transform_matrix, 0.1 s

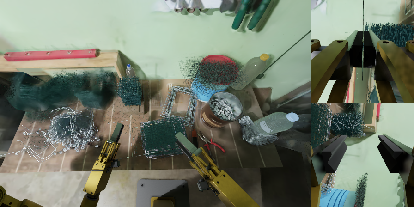R 376 -28 237, 76 61 -21, 16 13 98, 48. L 436 196 159, 96 -28 7, 5 -5 -100, 1. Camera 309 41 663, 42 2 -91, 1 -100 -2
right matrix: -0.627 0.165 0.761 0.376 0.779 0.126 0.614 -0.028 0.005 0.978 -0.207 0.237; gripper: 0.048
left matrix: -0.282 0.054 0.958 0.436 -0.959 -0.053 -0.279 0.196 0.036 -0.997 0.067 0.159; gripper: 0.001

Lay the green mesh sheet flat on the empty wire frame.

right matrix: -0.626 0.166 0.762 0.376 0.780 0.125 0.613 -0.028 0.006 0.978 -0.208 0.237; gripper: 0.050
left matrix: -0.212 0.001 0.977 0.418 -0.977 -0.005 -0.212 0.212 0.005 -1.000 0.002 0.137; gripper: 0.000
